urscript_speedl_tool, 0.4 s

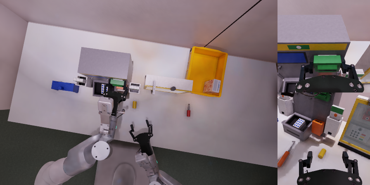R 4 693 -119, -27 24 93, 93 -17 32, 68. L -89 602 63, 14 34 93, 99 -1 -14, 55. Camera 812, 0 100 5, 100 0 0

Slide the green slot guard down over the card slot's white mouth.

speedl(in_tool([0.000, 0.000, 0.000, 0.00, 0.00, 0.00]), a=5) # right
rq_move(0) # right
speedl(in_tool([-0.002, 0.000, 0.002, 0.00, -0.01, 0.00]), a=5) # left
rq_move(0) # left
